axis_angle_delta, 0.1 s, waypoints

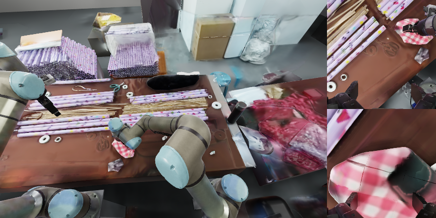R 372 212 23, 14 12 -98, -73 -66 -18, 88. L 371 447 424, 0 0 -100, -68 -73 0, 87. Camera -86 -55 955, 62 -4 -79, -9 -100 -1

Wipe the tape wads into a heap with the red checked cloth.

right position: 0.9 -6.8 0.0; rotation: 0.28 0.31 -0.91 1.0
left position: 0.0 0.0 0.0; rotation: -0.94 -0.29 0.17 0.1
